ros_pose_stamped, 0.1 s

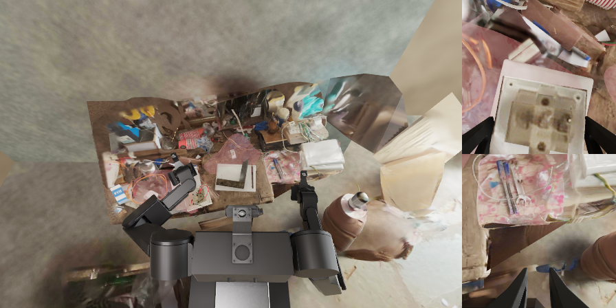R 398 -279 130, 66 0 -75, 0 -100 -1, 19. L 464 286 145, 46 24 -85, 50 -86 3, 77. Camera -184 15 1275, 56 2 -83, 1 -100 -2
right_pose: {position: {x: 0.3978, y: -0.2790, z: 0.1298}, orientation: {x: -0.935, y: 0.003, z: -0.355, w: 0.004}}
right_gripper: {position: 0.0188}
left_pose: {position: {x: 0.4639, y: 0.2864, z: 0.1455}, orientation: {x: -0.928, y: -0.254, z: -0.265, w: 0.059}}
left_gripper: {position: 0.0768}

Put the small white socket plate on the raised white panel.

right_pose: {position: {x: 0.3976, y: -0.2791, z: 0.1296}, orientation: {x: -0.935, y: 0.003, z: -0.355, w: 0.004}}
right_gripper: {position: 0.0198}
left_pose: {position: {x: 0.4542, y: 0.2923, z: 0.1162}, orientation: {x: -0.928, y: -0.252, z: -0.269, w: 0.063}}
left_gripper: {position: 0.0368}
